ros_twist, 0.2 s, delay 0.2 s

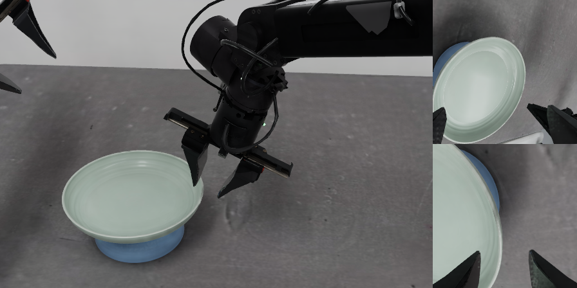R 263 -15 121, 8 32 -94, -26 -91 -33, 32. L 339 231 247, 16 -62 -77, 25 -72 64, 66. Camera -338 -62 592, 83 5 -56, 6 -100 0

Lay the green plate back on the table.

right_twist: {linear: {x: 0.000, y: 0.000, z: 0.000}, angular: {x: 0.00, y: 0.00, z: 0.00}}
right_gripper: {position: 0.034}
left_twist: {linear: {x: 0.000, y: 0.000, z: 0.000}, angular: {x: 0.00, y: 0.00, z: 0.00}}
left_gripper: {position: 0.067}
